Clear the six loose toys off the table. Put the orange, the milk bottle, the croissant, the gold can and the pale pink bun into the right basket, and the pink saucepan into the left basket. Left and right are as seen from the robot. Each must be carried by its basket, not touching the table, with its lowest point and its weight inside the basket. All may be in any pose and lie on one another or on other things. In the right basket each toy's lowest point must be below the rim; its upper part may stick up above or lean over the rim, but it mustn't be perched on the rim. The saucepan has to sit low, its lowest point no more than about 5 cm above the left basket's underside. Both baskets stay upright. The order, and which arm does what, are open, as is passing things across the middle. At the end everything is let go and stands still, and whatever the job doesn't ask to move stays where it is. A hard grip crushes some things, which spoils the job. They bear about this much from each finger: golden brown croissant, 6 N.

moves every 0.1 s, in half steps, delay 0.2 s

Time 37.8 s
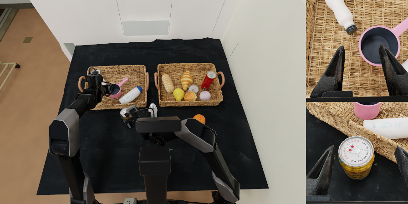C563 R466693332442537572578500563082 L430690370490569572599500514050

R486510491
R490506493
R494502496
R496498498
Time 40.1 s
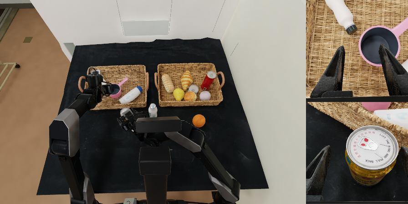C563 R459704333441537572577499564093 L430690370490569572599500514050

R500510506
R502506504
R502502504
R502502504
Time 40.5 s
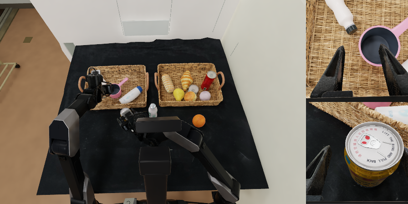C563 R459707334441537572577499564093 L430690370490569572599500514050

R502502504
R502502504
hold
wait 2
R500500502500500502460
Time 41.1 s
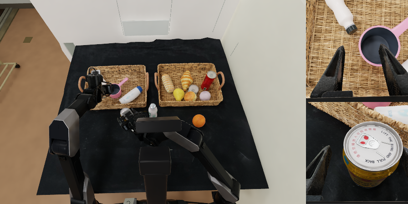C563 R459707334441537572577499563093 L430690370490569572599500514050

R500500500500500502460
R502500500500500500460
R500500498500500500460
R498500498500500500460
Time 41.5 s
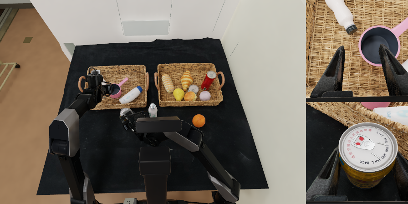C563 R459707335441536572577500563064 L430690370490569572599500514050

R500500498500500500460
R502472500
R504442500
R523406515502504500490
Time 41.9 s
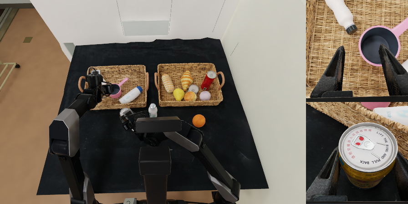C563 R459707335441537572577500563064 L430690370490569572599500514050

R536368532504508506490
R553354555507514512490
R567362566507516514490
R548410545505512512490
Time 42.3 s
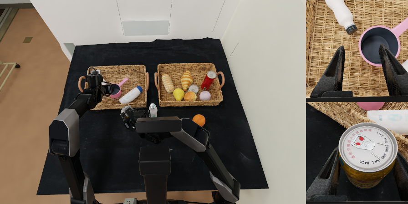C563 R464698336444542571578497563064 L430690370490569572599500514050

R525446525506506508490
R507470510504502506490
R500476504502500506490
R502474504504502506490
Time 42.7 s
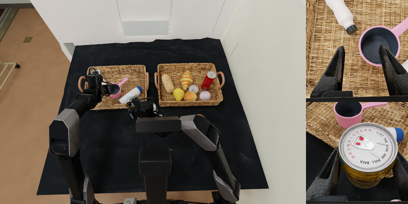C563 R471687343448540575582498558064 L430690370490569572599500514050

R502472506504502506490
R502476504504502506490
R502482504
R500492502
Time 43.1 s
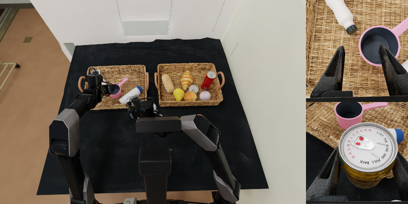C563 R471685343447539576582498558064 L430690370490569572599500514050

hold
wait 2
R521486515500504500490
R544474530500506500490
R564464541500510500490
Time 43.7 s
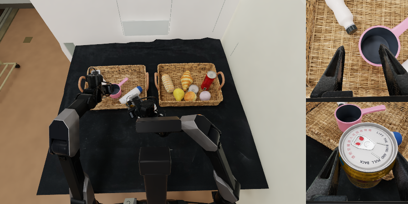C563 R471684343447538576582499557064 L430690370490569572599500514050

R572462546500512502490
R570470544500510500490
R568478542502508500490
R568482540500506500490
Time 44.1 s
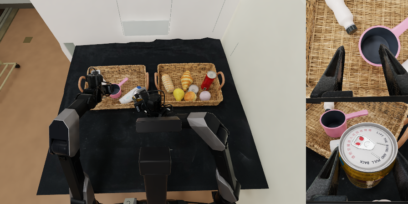C563 R481678350451538579585499553064 L430690370490569572599500514050

R570484540500506500490
R572486542500508500490
R572488542500508500490
R570494544500508500490
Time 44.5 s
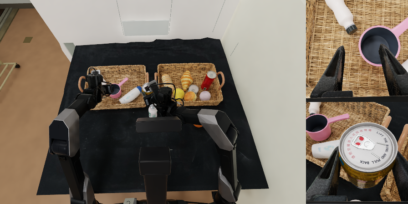C563 R493675357453537580586499550064 L430690370490569572599500514050

R570498546500508500490
R566502548500508498490
R563504549500508498490
R561506553502508500490
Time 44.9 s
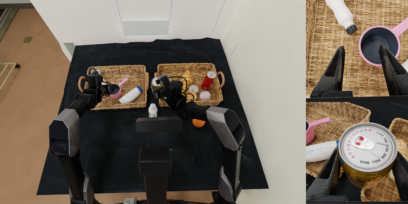C563 R505674366456537582588500547064 L430690370490569572599500514050

R561508555502508500490
R557516557500508500490
R553524557498508500490
R549534559498510498490
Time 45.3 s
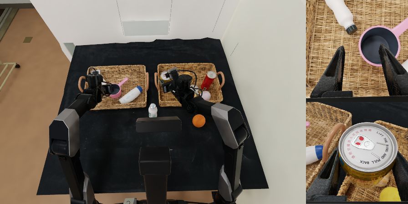C563 R516674375460536584590500543064 L430690370490569572599500514050

R547538561498510498490
R541542562498508498490
R539544562496508498490
R537550562496510498490
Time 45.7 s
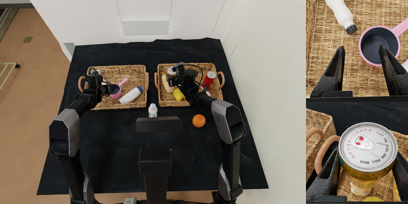C563 R525677386464535586592500539064 L430690370490569572599500514050

R535552562498510498490
R531558560498508498490
R527564560496508498490
R523570555496508498490
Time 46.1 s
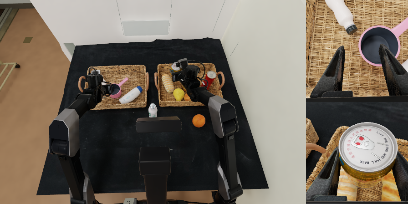C563 R532683398469535588594500533064 L430690370490569572599500514050

R519570549496508498490
R514558533496504500490
R509552522
R507544518498502500490
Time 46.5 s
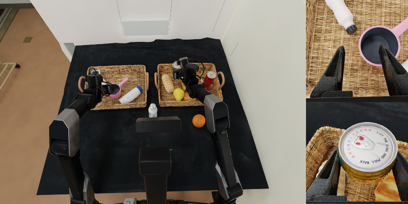C563 R535692407473536589596500529064 L430690370490569572599500514050

R509540517
R509536513
R508530508
R506524506
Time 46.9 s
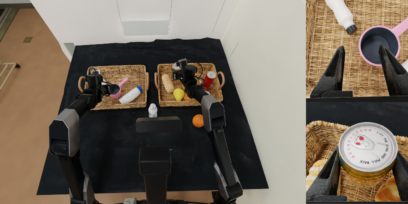C563 R535698410473536589596500529064 L430690370490569572599500514050

R506518506
R508518506
R508520506
R508520506
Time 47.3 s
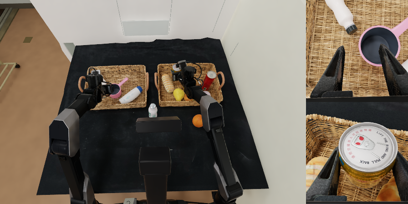C563 R535703411473537589596500529064 L430690370490569572599500514050

R508516504
R508510502
R508508502
R508506502
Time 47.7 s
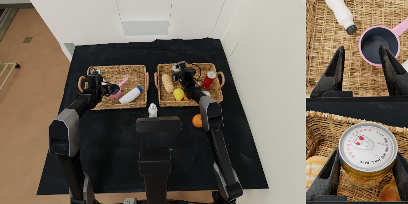C563 R535704412473537589596500529064 L430690370490569572599500514050

R508506502
R508508502
R506506500
R504506500
